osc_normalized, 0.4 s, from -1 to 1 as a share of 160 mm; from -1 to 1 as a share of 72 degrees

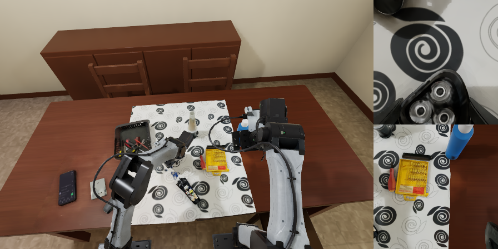R 277 -265 326, 51 0 -86, 3 -100 2, 97. L 396 53 30, 37 34 -87, 71 -70 3, 54. Camera -66 -39 876, 62 -2 -78, -7 -100 -3

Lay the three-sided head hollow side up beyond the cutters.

[0.001, 0.003, -0.001, -0.001, 0.000, 0.002, -0.99, 0.003, -0.001, -0.002, -0.002, -0.002, 0.000, 0.03]
